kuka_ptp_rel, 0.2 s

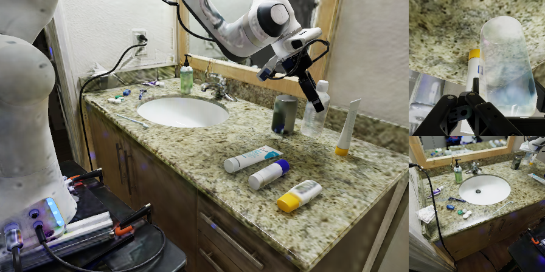R joints 6 30 -31 -104 -23 151 65, 668 -326 124, 22 -54 -81, 92 40 -2, 61. Camera -98 -579 373, 66 61 -43, 68 -73 2

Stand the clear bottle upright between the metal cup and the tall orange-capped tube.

PTP_REL {A1 0.10, A2 0.82, A3 -0.20, A4 -0.15, A5 -0.05, A6 0.75, A7 0.67}
GRIP(21.4)
